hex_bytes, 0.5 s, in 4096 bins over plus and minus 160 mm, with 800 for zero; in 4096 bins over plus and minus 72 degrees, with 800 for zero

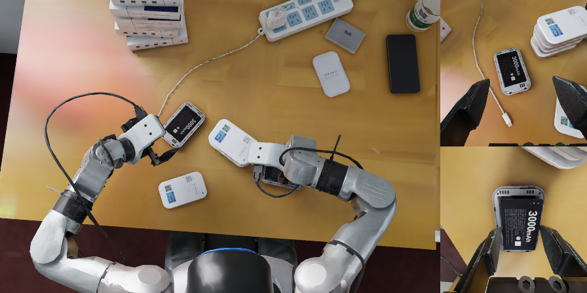R 144 1082 104, -5 99 -11, 21 12 97, 48. L -122 1026 176, 62 68 39, 54 -1 -84, 77. Camera 1115, 0 99 14, 100 0 0

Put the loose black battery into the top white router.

80D7F87CE82379280494C8008008008008008000DD
